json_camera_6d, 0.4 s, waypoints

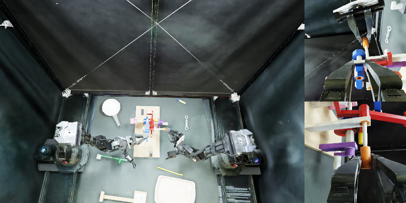R 88 167 1160, -71 -59 40, 2 -57 -82, 15. L -32 197 1121, 97 -22 11, -2 36 93, 13. Camera 1249, 2 -43 -90
{"right": {"position": [0.088, 0.167, 1.160], "rotation": [-0.708, 0.572, -0.415, 0.017, -0.573, -0.819], "gripper": 0.015}, "left": {"position": [-0.032, 0.197, 1.121], "rotation": [0.243, 0.909, -0.339, -0.024, 0.355, 0.935], "gripper": 0.013}}

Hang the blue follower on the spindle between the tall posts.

{"right": {"position": [0.088, 0.167, 1.160], "rotation": [-0.708, 0.572, -0.415, 0.017, -0.573, -0.819], "gripper": 0.000}, "left": {"position": [-0.031, 0.195, 1.130], "rotation": [0.240, 0.910, -0.338, -0.024, 0.353, 0.935], "gripper": 0.000}}
